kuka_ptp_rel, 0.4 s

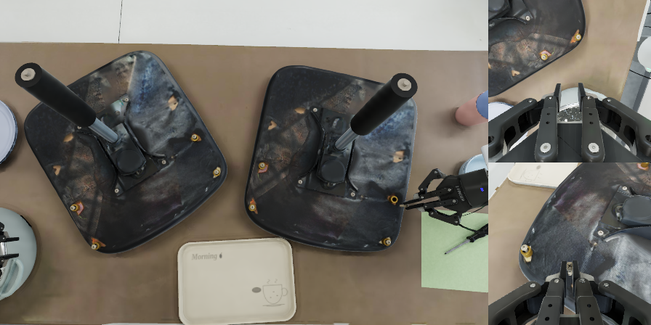R joints -7 8 -11 -118 38 92 -137, 470 -390 134, -24 69 -68, 96 29 -4, 9. L joints 1 -33 0 -133 -1 100 91, 377 439 273, 0 -1 -100, -100 -7 0, 26. Camera 450 15 874, 15 -1 -99, 1 -100 1

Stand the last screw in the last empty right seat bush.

R: PTP_REL {A1 -0.22, A2 1.02, A3 0.11, A4 -0.25, A5 0.26, A6 0.84, A7 -1.36}
R: GRIP(0.3)
L: GRIP(25.8)
